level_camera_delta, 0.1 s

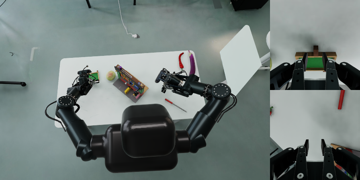R 211 1059 397, -3 94 33, -52 26 -81, 33. L -353 1177 454, -7 92 38, -98 0 -19, 36. Camera 1214, -1 95 31, 100 1 0

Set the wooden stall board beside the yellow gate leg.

R500500500500500500499 L498509500500500500501
